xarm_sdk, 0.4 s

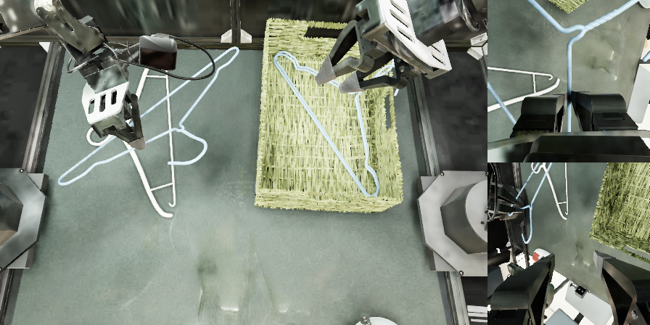R 124 -135 333, 1 62 -78, 9 -78 -62, 40. L 93 142 205, -40 -35 -85, -83 -25 49, 3. Camera -117 -18 710, 33 -1 -94, 1 -100 1
right.set_servo_cartesian([123.6, -135.1, 332.9, -141.9, -3.7, 3.7])
right.set_gripper_position(661)
left.set_servo_cartesian([93.2, 142.4, 205.1, 149.8, -11.1, -67.2])
left.set_gripper_position(53)

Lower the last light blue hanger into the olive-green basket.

right.set_servo_cartesian([99.8, -118.5, 344.5, -136.7, -0.5, 1.1])
right.set_gripper_position(673)
left.set_servo_cartesian([68.7, 77.1, 218.7, 143.4, -14.9, -40.3])
left.set_gripper_position(0)
